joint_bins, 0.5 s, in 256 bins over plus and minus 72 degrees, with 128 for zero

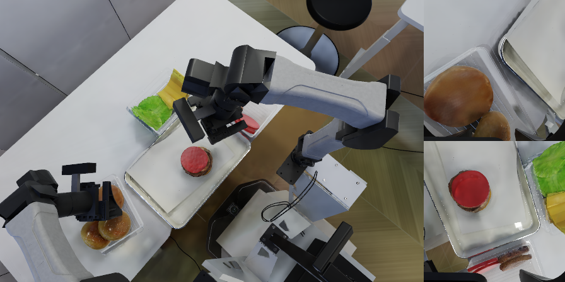R joints 26 90 96 -82 -6 -42, 258 -178 186, 15 18 -97, 93 -36 8, 73. L joints -6 127 113 -87 18 43, 348 233 62, -21 -30 -93, -69 -62 36, 60. Camera 153 5 765, 15 -18 -97, -77 -64 0

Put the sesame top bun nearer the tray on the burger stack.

128 128 128 128 128 128 255 128 128 128 128 128 128 205
